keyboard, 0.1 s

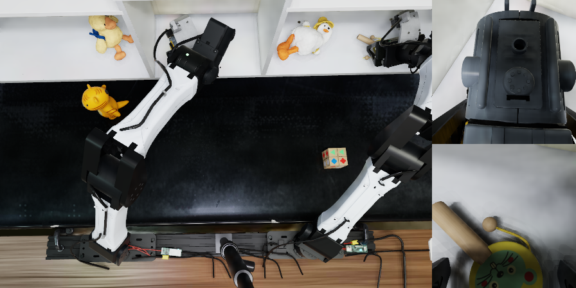R 481 773 485, -17 75 64, 97 0 25, 77. L -70 725 434, -30 70 65, 90 -3 44, 60. Camera 880, 1 97 25, 100 -1 0

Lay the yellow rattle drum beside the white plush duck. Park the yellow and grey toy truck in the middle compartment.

R> a1 r4 s11 L> d1 f9 w7 x27
